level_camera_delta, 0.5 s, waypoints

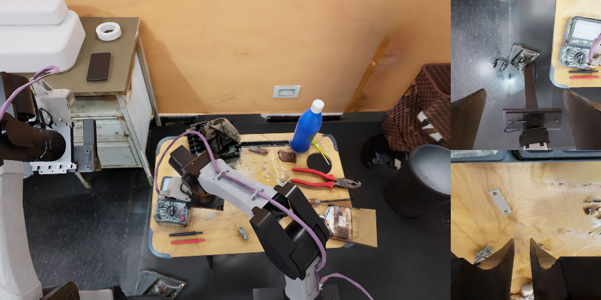R -12 804 269, 0 100 2, 11 -2 99, 17. L -311 544 270, 0 89 46, 100 -3 4, 87. Camera 847, 1 87 49, 100 -1 0

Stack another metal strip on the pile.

R458502488501461500499 L500500500500500500500
